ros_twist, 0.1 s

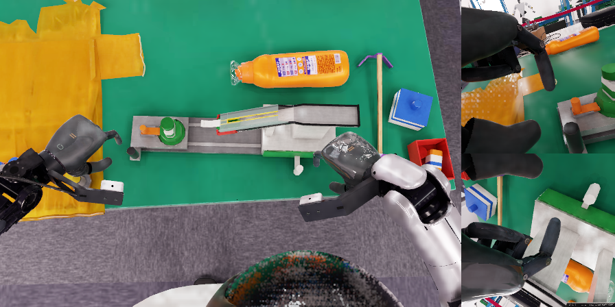R 313 -193 133, -1 16 -99, 84 54 8, 45, tips 26 117 127, 35 132 154, 23 95 76, -2 102 77, -25 106 74. L 370 263 125, 19 -33 -92, -80 49 -34, 35, tips 46 -124 114, 48 -132 147, 20 -97 66, 0 -104 68, -17 -108 66. Camera 145 9 985, 24 0 -97, -1 -100 0

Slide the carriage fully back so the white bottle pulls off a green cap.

right_twist: {linear: {x: 0.000, y: 0.000, z: 0.000}, angular: {x: 0.00, y: 0.00, z: 0.00}}
right_gripper: {position: 0.050}
right_thumb: {thumb_x: 0.000, thumb_y: 0.000, thumb_z: 0.000}
right_index: {index_x: 0.000, index_y: 0.000, index_z: 0.000}
right_middle: {middle_x: 0.000, middle_y: 0.000, middle_z: 0.000}
right_ring: {ring_x: 0.000, ring_y: 0.000, ring_z: 0.000}
right_little: {little_x: 0.000, little_y: 0.000, little_z: 0.000}
left_twist: {linear: {x: -0.112, y: 0.106, z: 0.222}, angular: {x: -1.01, y: 0.27, z: 0.90}}
left_gripper: {position: 0.047}
left_thumb: {thumb_x: 0.004, thumb_y: 0.013, thumb_z: 0.018}
left_index: {index_x: 0.002, index_y: -0.013, index_z: 0.004}
left_middle: {middle_x: 0.000, middle_y: 0.000, middle_z: 0.000}
left_ring: {ring_x: 0.000, ring_y: 0.000, ring_z: 0.000}
left_little: {little_x: 0.000, little_y: 0.000, little_z: 0.000}
